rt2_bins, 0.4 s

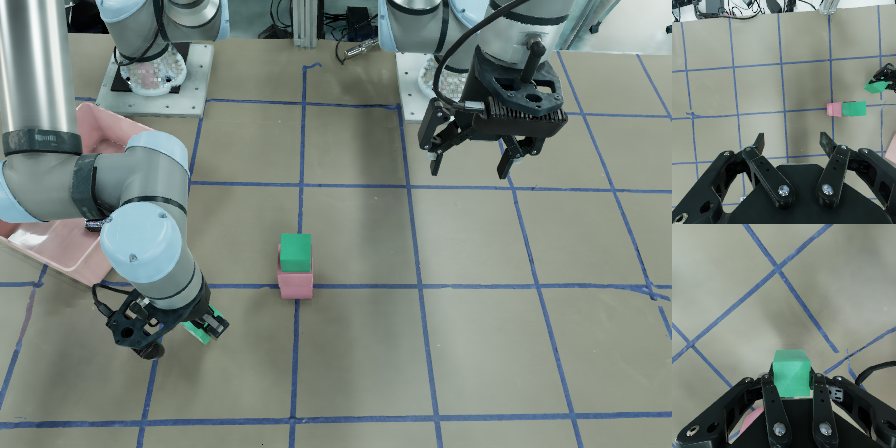R 642 -161 71, -1 0 -100, -60 -80 0, 47. L 523 227 337, 20 0 -98, -5 -100 -1, 87. Camera 865 17 797, -49 6 -87, 2 100 6

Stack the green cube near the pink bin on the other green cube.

0 122 140 183 128 128 173 233 128 128 128 128 128 128 0
